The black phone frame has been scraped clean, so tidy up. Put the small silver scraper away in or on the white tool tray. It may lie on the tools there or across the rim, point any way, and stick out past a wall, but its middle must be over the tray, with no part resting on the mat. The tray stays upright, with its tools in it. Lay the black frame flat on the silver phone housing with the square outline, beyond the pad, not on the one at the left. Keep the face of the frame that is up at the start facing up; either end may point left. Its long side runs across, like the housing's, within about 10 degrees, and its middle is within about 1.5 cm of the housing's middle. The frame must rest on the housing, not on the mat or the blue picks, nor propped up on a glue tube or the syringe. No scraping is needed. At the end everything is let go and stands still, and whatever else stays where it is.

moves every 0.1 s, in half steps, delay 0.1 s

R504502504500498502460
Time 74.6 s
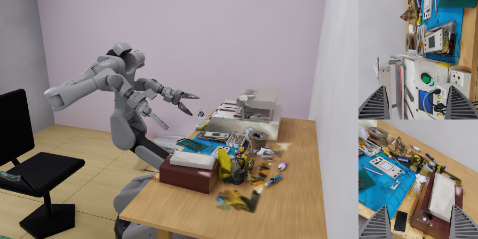C520 R483646627574562474497464407119e358611610 L526656752589534470469594514119e367621791

R510504506498494504460
R527508515494486510460
R537516527493478516462e570426447
R554520536489470522471e602408442
R560528544489464526494
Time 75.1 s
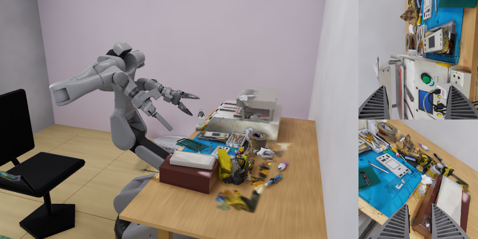C520 R490649631570569481514461409034e368604604 L526656752589534470469594514119e367621791

R562528544491456520500
R543508518490476512500
R530478499490498506500e597506468
R558474510485486513500e689540468
R583480529479470521500e735510472
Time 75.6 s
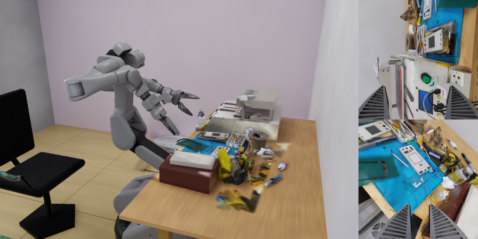C520 R495659638562578491534463414035e386600598 L526656752589534470469594514119e367621791

R610482554475452529500e771450475
R635482579471432537500e806386486
R650484594464416546500e832332503
R658486598454404554500e849290526
R658492590442394560500e858256551
